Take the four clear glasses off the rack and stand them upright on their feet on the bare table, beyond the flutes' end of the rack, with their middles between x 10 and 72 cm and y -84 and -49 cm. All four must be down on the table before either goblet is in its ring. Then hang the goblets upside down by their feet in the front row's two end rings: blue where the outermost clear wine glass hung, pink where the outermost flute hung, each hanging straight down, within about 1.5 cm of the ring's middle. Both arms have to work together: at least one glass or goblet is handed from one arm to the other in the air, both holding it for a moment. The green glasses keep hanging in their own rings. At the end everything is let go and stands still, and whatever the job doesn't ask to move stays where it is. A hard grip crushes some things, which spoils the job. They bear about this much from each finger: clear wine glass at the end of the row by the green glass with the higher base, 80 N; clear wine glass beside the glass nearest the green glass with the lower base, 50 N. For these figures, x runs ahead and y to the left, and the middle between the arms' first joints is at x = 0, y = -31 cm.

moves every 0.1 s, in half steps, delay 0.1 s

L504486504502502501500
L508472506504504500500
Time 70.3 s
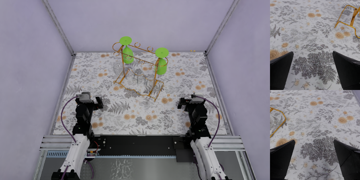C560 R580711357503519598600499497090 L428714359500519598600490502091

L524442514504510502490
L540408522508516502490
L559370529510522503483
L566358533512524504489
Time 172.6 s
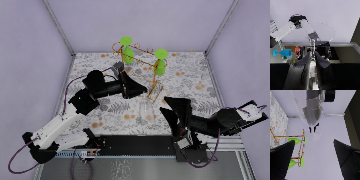C560 R522627306404498526502400502090 L508628326596501526501400501010

R487508496504500493500
R487508496504500493500
R487508496504500493500
R487508494504500493500
R487508494504500493500
R489506495504500493500
R492504498
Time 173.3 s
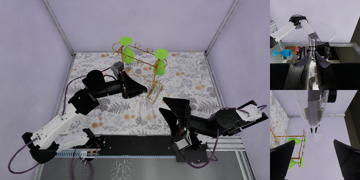C560 R521628305404500526500400501090 L508628326596501527501400501010

R495500497
R496500498
R495500497
R496498500
R495498497
R496498498
R495498497
R496498500
R484498496
R472496493
R453494490502500501500
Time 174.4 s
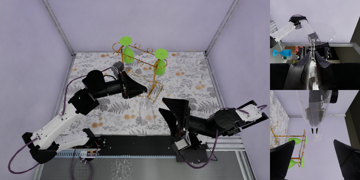C560 R520629305403502526499400501090 L508628326596501527501400501010

R440490490
R437484491499500506500
R437482491500498509500
R445482493500498509500
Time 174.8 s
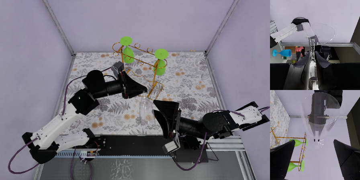C560 R511630304404504527496400500090 L508628326596501527501400501010

R451478496499498511500
R461480498499498511500
R465480498499498511500
R478480500500498509473
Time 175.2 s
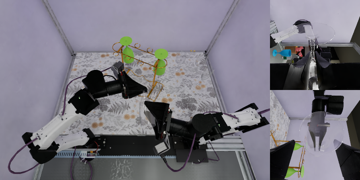C560 R505631303404503527497400500090 L508628326596501527501400501010

R487480498500498509473
R496482500501500507480
R497484501
R497486501
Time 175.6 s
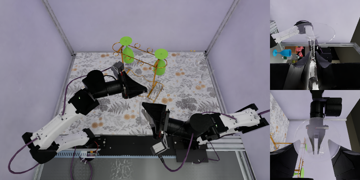C560 R503630303403502526499400500064 L508628326596502527501400501010

R497488501
R497488501
R497488501500500504477
R497488501500500504477
R497490501501500503483
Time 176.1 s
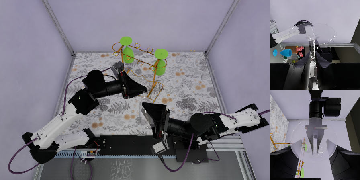C560 R503629303403500526500400501053 L508629326596502527502400501010

R497494501502500501488
R497494501502500501488
R497494501502500501488
R497494501 L500498500501500498531
R497494501 L500498500501500498531
R497494501 L500498500501500498528
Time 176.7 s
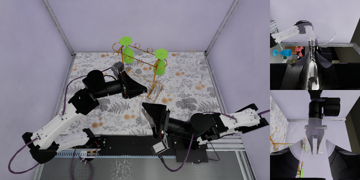C560 R503629303403500526500400501053 L508628326596501527501400501039

R499494502
R501492503 L500506500
R502492501 L500506500
R504490502 L500508500
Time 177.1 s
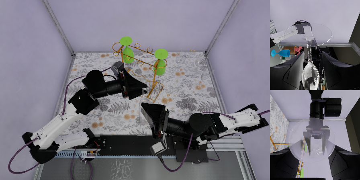C560 R503629303403501526499400500053 L508627326596500527500400502041

R519490503 L489508499501498503515
R534490504 L479508498501498503515
R561498512496504503490 L460508496501494503511
R581506518495506502490 L445510490500494504500
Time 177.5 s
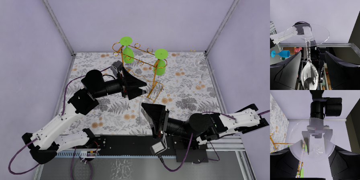C560 R505629304403501526499400500053 L506626327596499529498400500056

R575510520493508501490 L453520488499496506500
R565532535485520499490 L453532488496496509500
R553550551477530497490 L457546492492498512500
R533560546479528494490 L468554497488498514500
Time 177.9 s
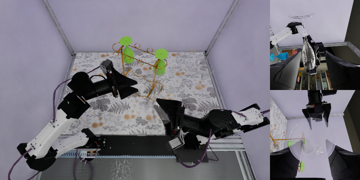C560 R517628307405497530504400505053 L496621326594494533495400496056

R539556553473532500490 L472552497488500514500
R546544561468536506490 L479550494489502513500
R548546569462542513490 L486550497489502513500
R549548571462544514490 L495548497489502513500
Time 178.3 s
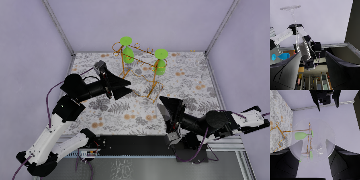C560 R522635315410501543506402516053 L491622325593494536496400496056

R546552570460544518490 L504546497487504512500
R544552569461544521490 L506548501487504512500
R542552568462544523490 L505544503490502511500
R540554567462542526490 L505544503490502511500
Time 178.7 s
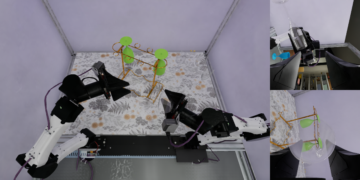C560 R528642325421504562518406530053 L490623325593495536496400497056

R539552569465540530490 L505544503490502511500
R539548569465538534490 L505544503490502511500
R536544567468534538490 L505542503490502511500
R530542564471530539490 L505542503490502511500
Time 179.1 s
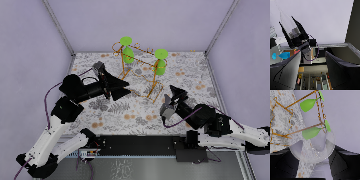C560 R536651338439509579535414537053 L490623325593495536496400497056

R516528544479518534490 L505542503490502511500
R514528543481516533490 L505542503491502509500
R514526547480518535490 L505540503491502509500
R512526544483516530490 L505538503493502510500
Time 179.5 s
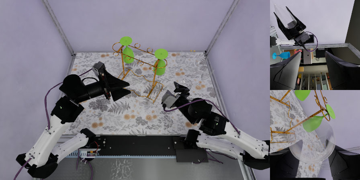C560 R541656346449510586551423539053 L491624325593497536497400498056

R519532552483520530490 L504530500494502508500
R518534554484518532490 L504526500495502506500
R518528549488516530490 L504526500496502507500
R526528555487520531490 L504526500496502507500
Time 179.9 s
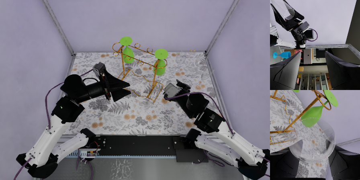C560 R547662355462514591564433537053 L491625325593498536498400499056

R523526556488518534490 L504526500496502507500
R520520550491516531490 L504524500496502507500
R528520556490520533490 L504524500496502507500
R526516560489520535490 L504522500497502505500
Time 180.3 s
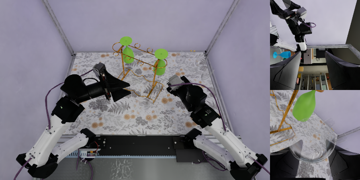C560 R553668364472518594575443534053 L491625325593499536499400500056

R522510554493518532490 L504520500
R530504562492520534490 L504520500
R526490564496520538490 L504520500
R523478561500518536490 L503518499
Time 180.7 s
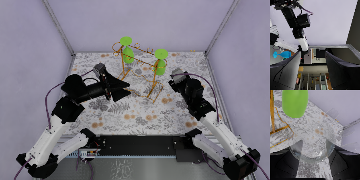C560 R559676373481527594584455530053 L491626325593499536499400500056

R530468566504520538490 L503518499
R529464568505518538490 L502518501
R529466568505518536490 L503516499
R530480569503520535490 L503516499
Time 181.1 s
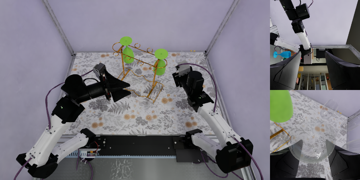C560 R566678383490531595593468520053 L491626325593499536499400501056

R530488566501518534490 L504516497
R532492565501518534490 L504516497
R539500566501520534490 L503516499
R537506565504518533490 L503516499
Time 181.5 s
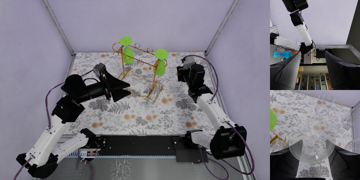C560 R573684392496537593598481511053 L491626325593499536499400501056

R535508564505518531490 L503516499
R523496552508514524490 L504516497
R514490543510510521490 L503516499
R507486535513506515490 L503516499
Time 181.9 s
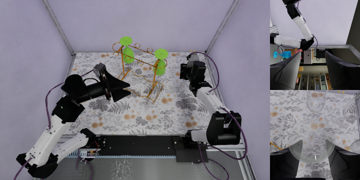C560 R578692398500542591600492503053 L491626325593499536499400501056

R511488532513506513490 L503516499
R510494530512506513490 L503516499
R507494526511506510490 L503516499
R505492521509504509490 L503516499
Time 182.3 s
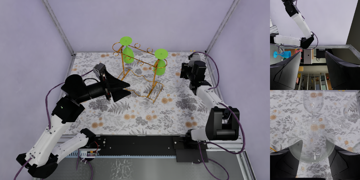C560 R580695401501542591600497500053 L491626325593499536499400501056

R504496515508504506490 L504516497
R504498511508504506490 L504516497
R502500510506502505490 L503514499
R502506505506502505490 L503512499
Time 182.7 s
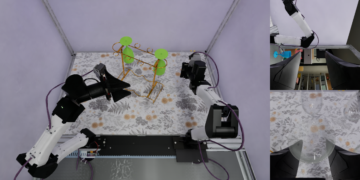C560 R581696402501541591600499500053 L491627325593500536499400501056

R501510503504502504490 L501510498
R501506503504502504490 L501510498
R498500504505502503490 L500510500
R499494506505502503490 L501510498
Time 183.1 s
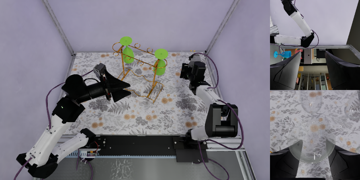C560 R581698402501541591600499499053 L491627325593500536499400501056

R500494504505502503490 L502510496
R498494504 L504510497
R498494504 L503510499
R498494504505502503490 L501510498
R500494504505502503490 L500510500
R498494504505502503490 L503510499
R498494504 L503510499
R499494502 L503510499
R498494504 L500510500
R499494502 L501510498
R499494502 L503510499
R499494502 L502510496
R499494502 L501510498
R499496502 L500510500
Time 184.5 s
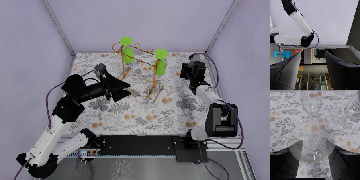C560 R581697402501541591600499499053 L491627325593500536499400501056

R499496502 L501510498
R499494502 L503510499
R499494502 L504510497
R501494503 L503510499
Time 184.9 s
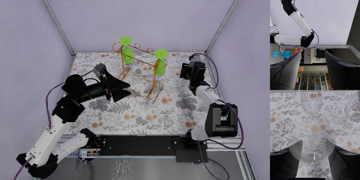C560 R581697402501540592600500499053 L491627325593500535499400501056

R501494503 L502510501
R499494502 L502510501
R499494502 L500510500
R499494502 L503510499
R501500503 L502510501
R499506502 L503510499
R499512502 L500510500
R500518500 L503510499
R499520502 L503510499
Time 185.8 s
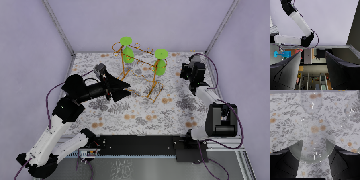C560 R581699402501539592600500499053 L491627325593500535499400501056

R499518502 L503510499
R499516502 L502510501
R499516502 L500510500
R499516502 L503510499
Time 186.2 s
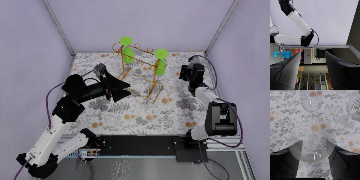C560 R581701402501539592600500499053 L491627325593500535499400501056

R499522502 L501510498
R500528500 L503510499
R499530497 L502510501
R498536495493500501490 L503510499
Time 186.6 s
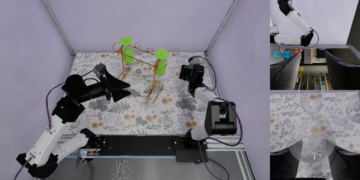C560 R581701404501535594600500499053 L491627325593500535499400501056

R499542493491500500490 L501510498
R500500500500500500490 L501510498
R500500500 L503510499
L503510499
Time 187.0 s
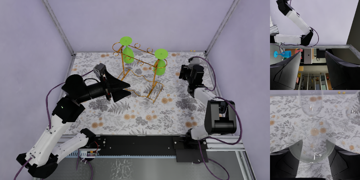C560 R581701404501534594600500499053 L491627325593500535499400501056

L503510499
R501502498498500499538 L502510501
R501502498498500499538 L500510500
R501502498498500499531 L500510500
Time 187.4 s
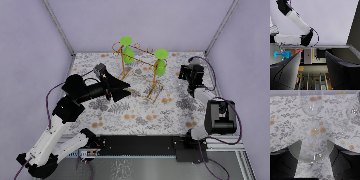C560 R581701404501534594600500499088 L491627325593500535499400501056

L502510501
L503510499
L503510499
L503510499
R499496484 L503510499
R500492469 L500510500
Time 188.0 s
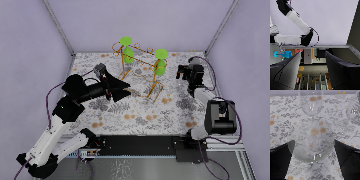C560 R581701404501534594600500499090 L491627325593500535500400501056

R500482442 L500510500
R498474419 L500510500
R499478426 L501510498
R502484425 L501508498
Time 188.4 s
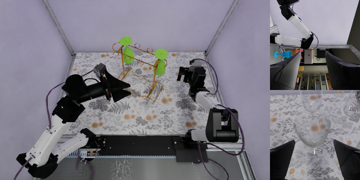C560 R581696395501532595600500499090 L491627325593500535500400501056

R502498420493502501500 L501508498
R503510419488502501500 L501508498
R521514417487514503500 L501508498
R538520419486524502500 L501508498
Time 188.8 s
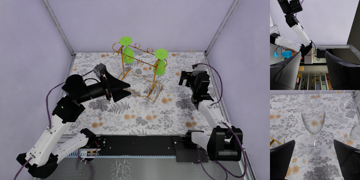C560 R581691384501530595600500499090 L491627325594500535500400501056

R548534421482530504500 L502508496
R560538420482540504500 L501508498
R568536422484546505500 L501508498
R562534435485542504500 L500508500
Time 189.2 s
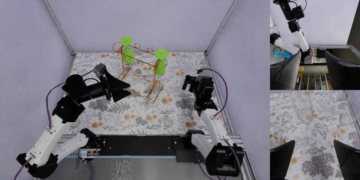C560 R587692374514534593599502485090 L491627325594500535500400501056

R565534432487544504500 L501508498
R569532429487548504500 L501508498
R558534437487542503500 L501508498
R560530434489544504500 L501508498
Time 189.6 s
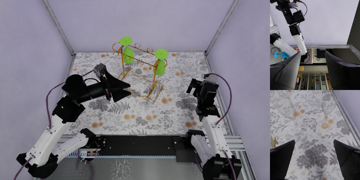C560 R596692365531536588594503466090 L491627325594500535500400501056

R563532428489546504500 L500508500
R556530436490542502500 L500506500
R557532430490544502500 L500504500
R557532426490546502500 L501504498
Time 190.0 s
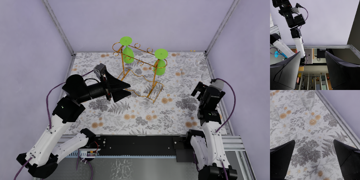C560 R603692357546536582586504450090 L491627325593500535500400501056

R551532434490542502500 L501504498
R554532427490546502500 L501504498
R554532422490548502500 L501504498
R546530429490542502500 L501504498
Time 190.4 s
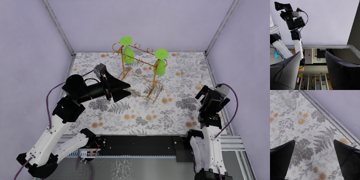C560 R610694348560537571575504434090 L491627325593500535500400501056

R548528421490544502500 L500504500
R548528417490546502500 L500504500
R540526428490540502500 L500504500
R541528422490544502500 L501504498
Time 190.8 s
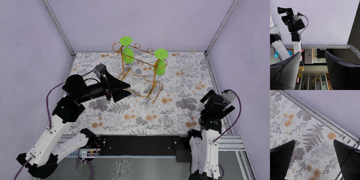C560 R617695338573537557560504420090 L491627325593500535500400501056

R539532417488548501500 L501504498
R533528429490540502500
R534528423490544502500
R534528419490548502500
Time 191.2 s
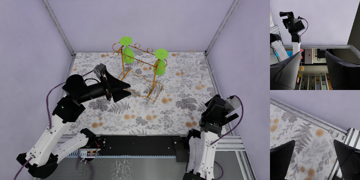C560 R621697329581539543546503411090 L491628326593501535500400501056

R537530404487556503500
R537532400487560503500
R532534400487560503500
R528534400485560504500
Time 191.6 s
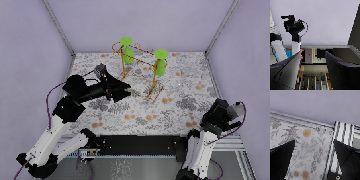C560 R627699317589540520521502402090 L491628325594501535501400501056

R523534400485560504500
R520532401483560503500
R515530398483560503500
R512528396483560503500
